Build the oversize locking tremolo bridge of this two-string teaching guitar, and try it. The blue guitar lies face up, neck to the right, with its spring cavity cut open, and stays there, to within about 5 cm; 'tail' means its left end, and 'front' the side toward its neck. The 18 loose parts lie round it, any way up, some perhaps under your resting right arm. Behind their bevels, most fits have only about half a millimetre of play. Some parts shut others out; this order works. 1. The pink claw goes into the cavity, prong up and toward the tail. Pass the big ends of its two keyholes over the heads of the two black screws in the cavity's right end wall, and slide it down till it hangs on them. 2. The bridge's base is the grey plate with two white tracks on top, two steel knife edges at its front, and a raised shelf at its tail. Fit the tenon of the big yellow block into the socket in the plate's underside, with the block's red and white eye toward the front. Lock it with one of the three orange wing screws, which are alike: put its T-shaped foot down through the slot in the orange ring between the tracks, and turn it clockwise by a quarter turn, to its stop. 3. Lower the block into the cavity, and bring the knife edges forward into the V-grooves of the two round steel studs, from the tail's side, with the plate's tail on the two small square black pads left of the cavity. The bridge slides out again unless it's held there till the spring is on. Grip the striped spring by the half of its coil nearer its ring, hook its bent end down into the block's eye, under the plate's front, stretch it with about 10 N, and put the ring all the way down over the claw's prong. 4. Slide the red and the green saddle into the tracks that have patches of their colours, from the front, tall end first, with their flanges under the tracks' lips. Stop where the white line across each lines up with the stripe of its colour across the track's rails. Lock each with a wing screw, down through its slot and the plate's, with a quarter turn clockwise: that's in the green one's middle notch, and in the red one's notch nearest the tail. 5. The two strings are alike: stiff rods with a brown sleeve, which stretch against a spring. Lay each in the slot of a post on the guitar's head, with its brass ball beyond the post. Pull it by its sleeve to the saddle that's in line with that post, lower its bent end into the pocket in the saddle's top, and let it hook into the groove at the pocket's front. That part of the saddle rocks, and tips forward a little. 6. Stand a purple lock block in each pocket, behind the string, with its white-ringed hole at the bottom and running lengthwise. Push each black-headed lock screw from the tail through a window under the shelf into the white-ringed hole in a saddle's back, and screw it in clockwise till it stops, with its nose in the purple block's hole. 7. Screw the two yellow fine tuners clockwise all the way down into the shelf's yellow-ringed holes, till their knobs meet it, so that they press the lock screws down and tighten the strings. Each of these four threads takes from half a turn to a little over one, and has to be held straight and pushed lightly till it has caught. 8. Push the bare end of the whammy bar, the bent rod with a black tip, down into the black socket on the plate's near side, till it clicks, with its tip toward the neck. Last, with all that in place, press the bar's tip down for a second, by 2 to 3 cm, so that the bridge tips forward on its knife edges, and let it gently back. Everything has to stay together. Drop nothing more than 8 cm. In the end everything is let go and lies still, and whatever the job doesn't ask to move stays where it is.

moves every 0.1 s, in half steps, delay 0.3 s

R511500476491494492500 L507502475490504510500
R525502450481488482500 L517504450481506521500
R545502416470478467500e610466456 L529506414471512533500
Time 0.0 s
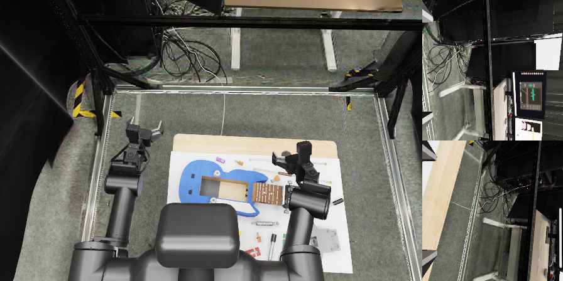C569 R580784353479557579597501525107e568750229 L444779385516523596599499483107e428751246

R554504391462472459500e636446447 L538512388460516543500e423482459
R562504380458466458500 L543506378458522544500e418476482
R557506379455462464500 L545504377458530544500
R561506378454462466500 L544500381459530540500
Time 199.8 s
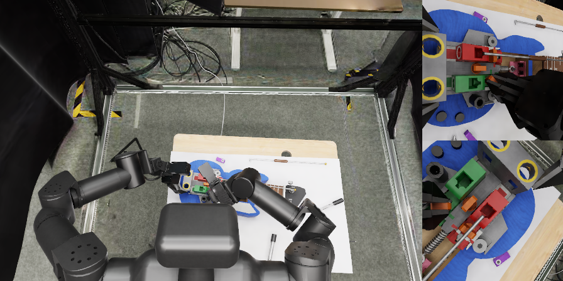C569 R509816314488597522588500547011e582740265 L484812325560580492486500401088e396720282

R498496502500510500500
R499496504
R499496504
R499496504
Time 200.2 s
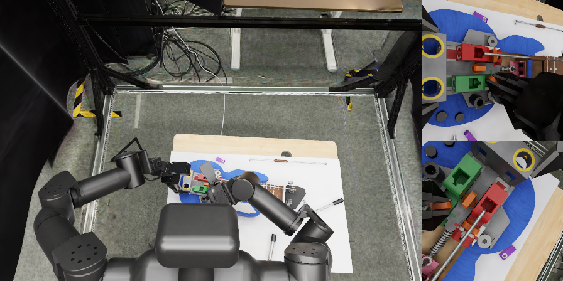C569 R509816314489597523588499547012e581742262 L484812325560580492486500401088e396720282

R499496504
R496496509502472502490
R493498515501444504490
R495496513502436502490
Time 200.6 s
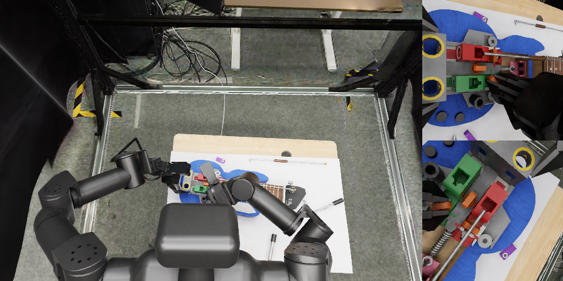C569 R509816314489597523588499547012e581740264 L484812325560580492486500401088e396720282

R496494511504438501492
R494494509504438499492
R494494509504436499492
R492494509504436501492
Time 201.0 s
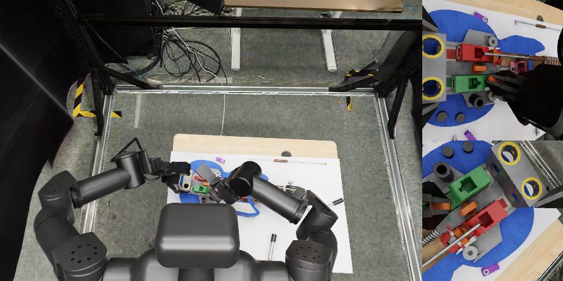C569 R509816314478597515560501580009e585733274 L484812325560580492486500401088e396720282

R492494507503436503492
R490494506503462503514
R493494505504490501508
R493496505502498500505
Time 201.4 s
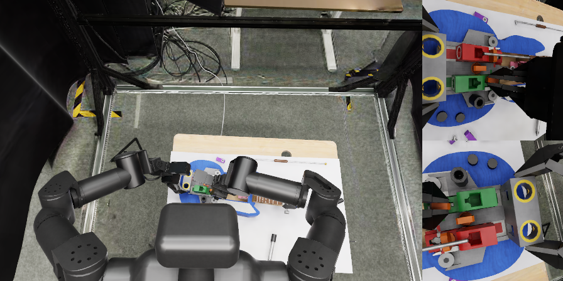C569 R509816315475597505524501597009e587723285 L484812325560580492486500401088e396720282

hold
hold
hold
hold
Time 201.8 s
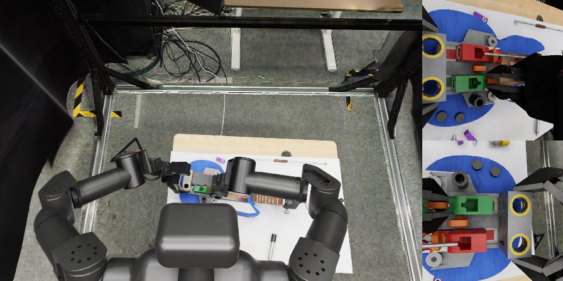C569 R508815315473596504514500599017e588719288 L484812325560580492486500401088e396720282

hold
R506476499
R513452497
R511464504
R505488505e508502493
Re504508493
R501500494
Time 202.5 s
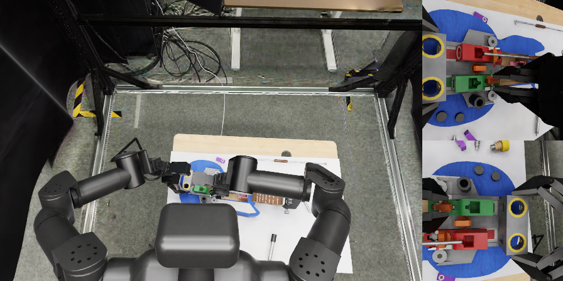C569 R509810315473596504513500599017e589717288 L484812325560580492486500401088e396720282

hold
hold
R502502498
R502502498
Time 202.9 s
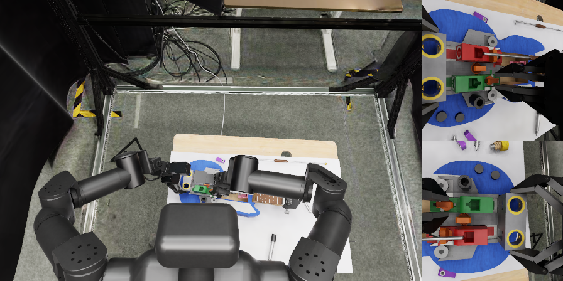C569 R510809315473596504513500599017e590718288 L484812325560580492486500401088e396720282

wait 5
R502510498
R502518498
R499522496
R497512495
R495510495498500500500
R495512497
R495516495
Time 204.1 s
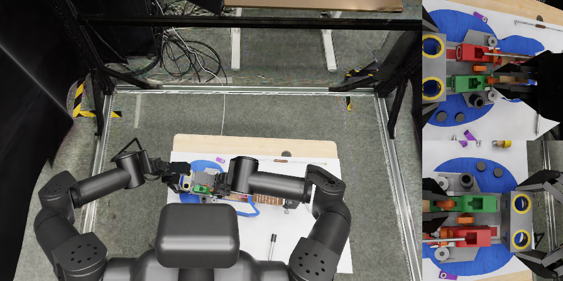C569 R510813315474596504514500599017e589719287 L484812325560580492486500401088e396720282

R497516495
R497512495
R497504495
R495500497
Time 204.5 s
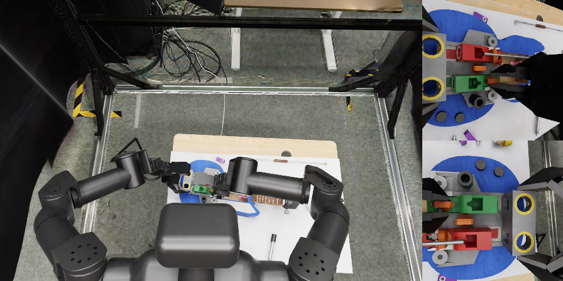C569 R510815315474596504514500599017e588720287 L484812325560580492486500401088e396720282

R497500497
R497500497
R497500497
R497500497
R497500497
R496500499
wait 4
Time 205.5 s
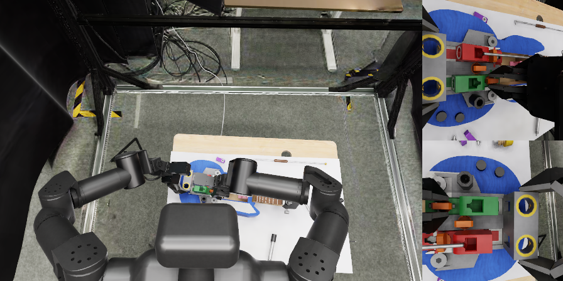C569 R510816314474596504514500599017e588720287 L484812325560580492486500401088e396720282

R500500500500500498495
R500500500500500498495
R502500500500506500493
R508500502500512500494
R508500502498520500495
R507500504500524500495
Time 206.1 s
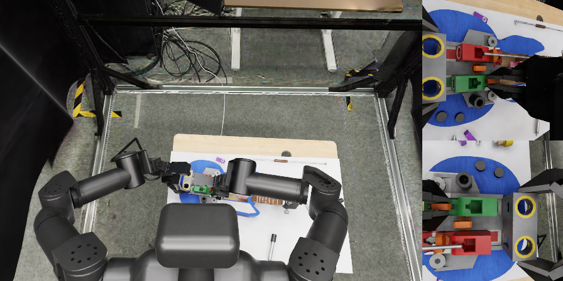C569 R509816314474597504515500599011e588721287 L484812325560580492486500401088e396720282

R501500504500518500495
R501500504500512500495
R497500503500510498505
R495500503500510498500
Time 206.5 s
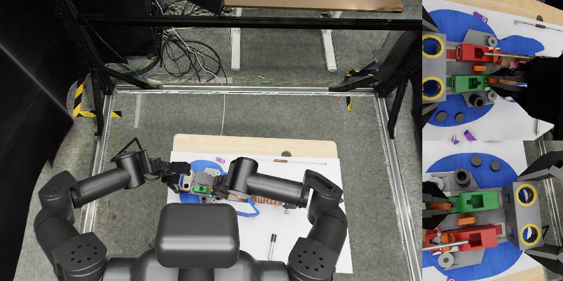C569 R510816314475597507528501596009e588724284 L484812325560580492486500401088e396720282

R495500505500510500500
R495500503500512500500
R495500503502520500500
R495500503502526502500
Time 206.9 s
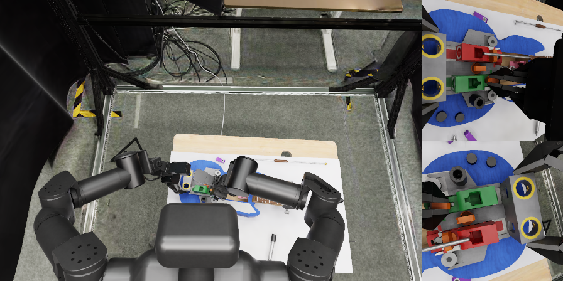C569 R510816314476597508535501594009e586726282 L484812325560580492486500401088e396720282

R498500502502540502500
R498500502500554500500
R498500498500566502500
R499500496499574504500
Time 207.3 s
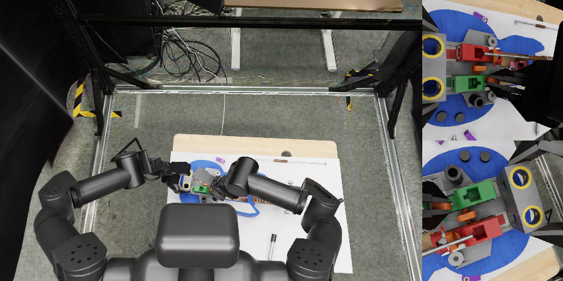C569 R509816314479597513552500585009e584733275 L484812325560580492486500401088e396720282

R499500496499584504500
R497502495499590504500
R500500500500500500505
R500500500500500500505
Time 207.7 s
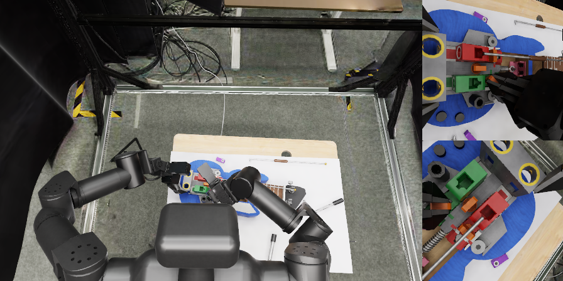C569 R509816314489597523588499548011e579743261 L484812325560579492486500401088e396720282

R503496503500520498500
R500498500500514502500
R502498502
R502498502
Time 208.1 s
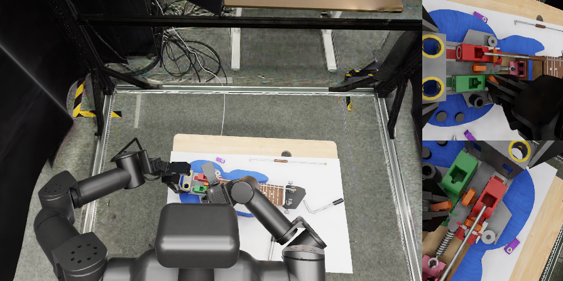C569 R509816313493597525594499533015e575747254 L484812325560580492486500401088e396720282

R502498502
R502498502
R501496504502468500490
R503496507502436502490
R504496509502426500487
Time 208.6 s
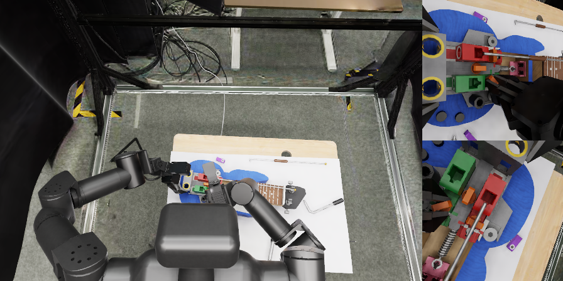C569 R509816313492597524595500532015e576746255 L484812325560580492486500401088e396720282

R504496509502426498490
R504494509502424498492
R502494509503424497492
R502494511505426497492
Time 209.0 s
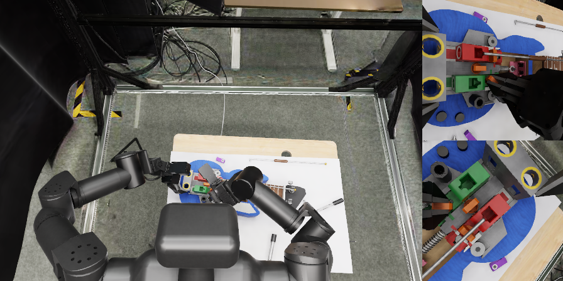C569 R510816313479596517568502573009e583738267 L484812325560580492486500401088e396720282

R502494511504426499492
R504496509504456499514
R505496507502488498508
R503496505500498498505
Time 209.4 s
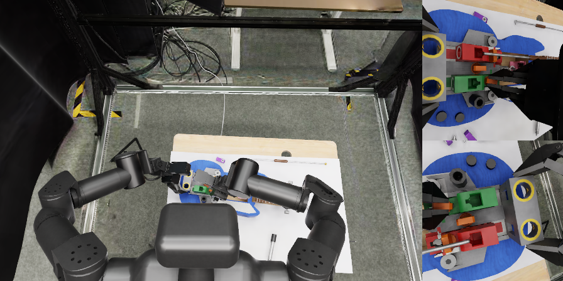C569 R509816314473596505520501598009e588725282 L484812325560580492486500401088e396720282

R506500501
R503500503
hold
hold
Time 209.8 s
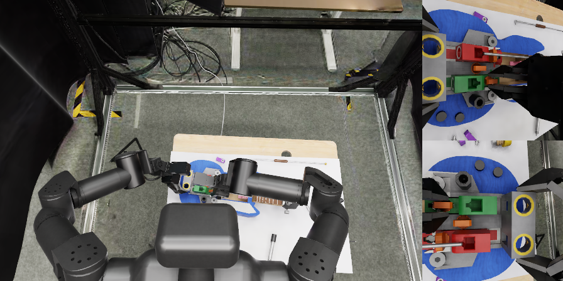C569 R510815315473596504514500599017e589720286 L484812325560580492486500401088e396720282

hold
R508476500
R516452499
R511464506
R505488507
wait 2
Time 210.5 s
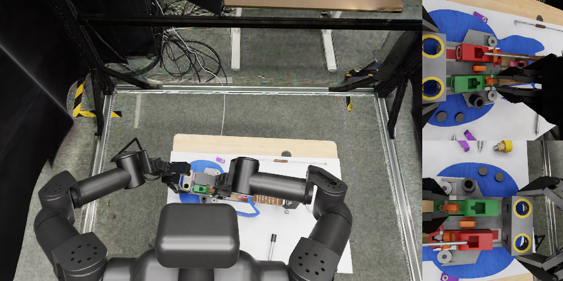C569 R511810315474596504514500599017e590718287 L484812325560580492486500401088e396720282

R494512501
R487522501
R486520497
R489518496
R488518497
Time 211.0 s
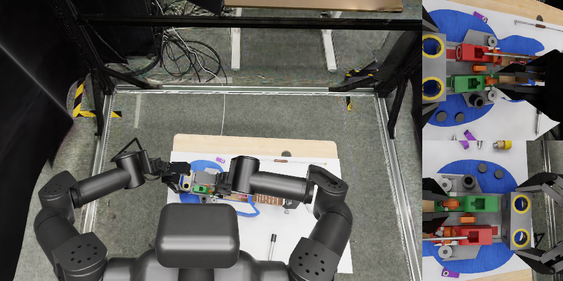C569 R510811315474596504514499599017e590719287 L484812325560580492486500401088e396720282

R488516497498500498500
R490512498
R490508498
R493508496
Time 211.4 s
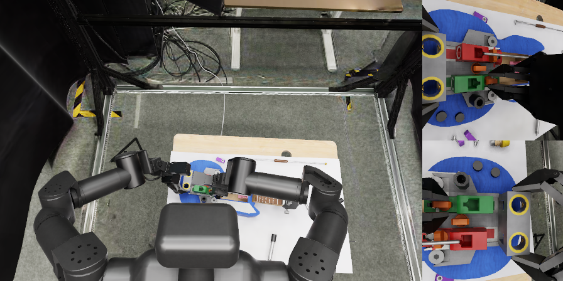C569 R508814315474597504514500599017e587720287 L484812325560580492486500401088e396720282

R492506498
R492504498
R494502499
R494502499
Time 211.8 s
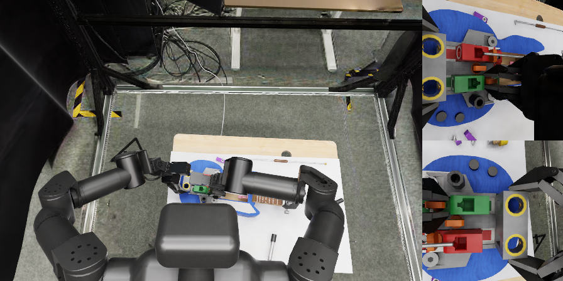C569 R506815315475597504514500599017e585721288 L484812325560580492486500401088e396720282

R496502499
hold
hold
hold
